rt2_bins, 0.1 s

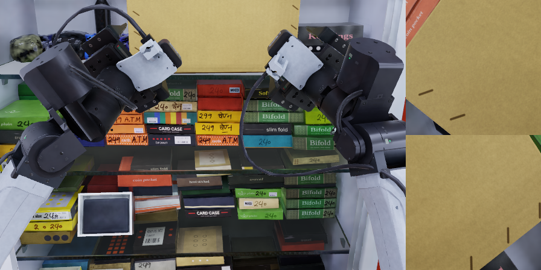R 227 -150 691, 89 32 33, -9 -58 81, 92. L 197 107 699, 89 -25 38, 17 -59 -79, 93. Camera -477 -9 799, 94 2 -34, 2 -100 0

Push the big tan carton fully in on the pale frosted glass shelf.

0 127 128 128 129 128 128 16 127 130 129 128 128 128 15
